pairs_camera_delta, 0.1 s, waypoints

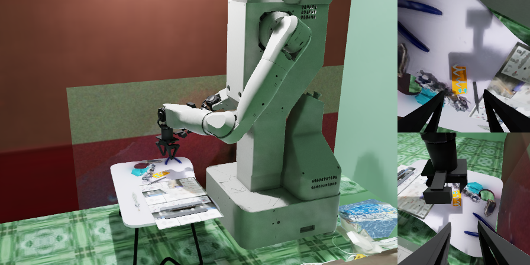R -62 -13 2213, -66 66 -35, -64 -26 72, 40. L -148 110 2122, 1 94 35, 64 26 -72, 59. Camera 926, 0 -94 -34

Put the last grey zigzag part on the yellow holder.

done
